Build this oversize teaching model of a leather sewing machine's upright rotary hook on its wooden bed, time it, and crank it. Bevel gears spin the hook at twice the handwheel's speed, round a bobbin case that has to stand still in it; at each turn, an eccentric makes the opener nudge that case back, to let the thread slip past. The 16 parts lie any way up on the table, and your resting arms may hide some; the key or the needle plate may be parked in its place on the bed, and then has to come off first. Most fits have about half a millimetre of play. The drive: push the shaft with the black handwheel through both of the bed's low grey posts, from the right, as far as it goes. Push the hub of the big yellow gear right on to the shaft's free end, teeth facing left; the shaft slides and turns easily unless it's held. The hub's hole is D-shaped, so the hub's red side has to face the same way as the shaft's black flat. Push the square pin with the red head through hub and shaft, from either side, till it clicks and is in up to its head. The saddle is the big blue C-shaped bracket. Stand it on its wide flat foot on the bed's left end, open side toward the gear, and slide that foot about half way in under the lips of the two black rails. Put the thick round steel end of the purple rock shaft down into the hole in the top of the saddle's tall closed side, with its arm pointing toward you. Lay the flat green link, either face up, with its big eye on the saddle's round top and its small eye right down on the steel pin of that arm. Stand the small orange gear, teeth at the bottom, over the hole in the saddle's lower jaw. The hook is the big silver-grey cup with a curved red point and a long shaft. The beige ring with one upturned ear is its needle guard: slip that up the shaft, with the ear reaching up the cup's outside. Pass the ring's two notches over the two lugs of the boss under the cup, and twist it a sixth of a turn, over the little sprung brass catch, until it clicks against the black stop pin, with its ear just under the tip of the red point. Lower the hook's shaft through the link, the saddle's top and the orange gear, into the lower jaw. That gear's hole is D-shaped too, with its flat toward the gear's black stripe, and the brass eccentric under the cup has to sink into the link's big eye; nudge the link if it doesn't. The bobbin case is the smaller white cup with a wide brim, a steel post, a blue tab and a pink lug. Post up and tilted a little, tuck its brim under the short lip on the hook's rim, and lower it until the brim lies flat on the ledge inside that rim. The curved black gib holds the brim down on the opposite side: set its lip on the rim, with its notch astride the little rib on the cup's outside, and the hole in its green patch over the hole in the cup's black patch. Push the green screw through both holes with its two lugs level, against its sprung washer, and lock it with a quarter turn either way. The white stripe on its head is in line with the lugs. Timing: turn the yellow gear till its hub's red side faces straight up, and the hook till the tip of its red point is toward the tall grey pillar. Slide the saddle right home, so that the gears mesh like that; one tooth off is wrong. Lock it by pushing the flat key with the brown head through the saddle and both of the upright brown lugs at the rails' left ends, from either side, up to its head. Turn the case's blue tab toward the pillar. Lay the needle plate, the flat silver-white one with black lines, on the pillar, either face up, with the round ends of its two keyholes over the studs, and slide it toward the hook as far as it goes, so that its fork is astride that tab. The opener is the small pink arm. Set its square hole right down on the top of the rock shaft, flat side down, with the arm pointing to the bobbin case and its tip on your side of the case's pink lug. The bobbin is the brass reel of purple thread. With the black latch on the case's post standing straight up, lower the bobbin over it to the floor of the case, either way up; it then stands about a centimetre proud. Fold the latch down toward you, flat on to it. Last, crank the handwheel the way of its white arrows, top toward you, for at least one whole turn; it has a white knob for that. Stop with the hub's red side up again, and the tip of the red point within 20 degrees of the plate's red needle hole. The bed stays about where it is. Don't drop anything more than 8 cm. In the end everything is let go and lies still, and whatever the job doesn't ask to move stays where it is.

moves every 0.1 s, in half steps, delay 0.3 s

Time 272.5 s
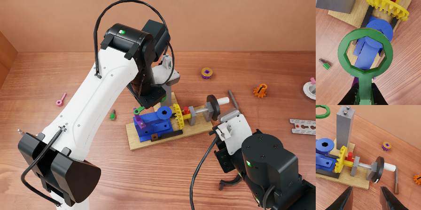C560 R533620305478549584589475538028 L488635329503600506560503420011

R496504504 L515526491492506501490
R496504504 L517516491494506500490
R496504504 L517512491498506498490
R498502504 L517512491498506498490
R498502504 L515514489498506498490
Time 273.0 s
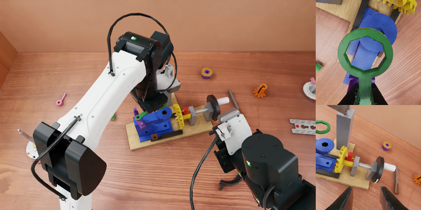C560 R533620305478549584589475538028 L488642329499600499559500420011

R498502504 L515512489500506498490
R498502504 L515512489500506498490
R498502504 L515504489500506496490
R498502504 L515494491502506496490
L515490491502506496490
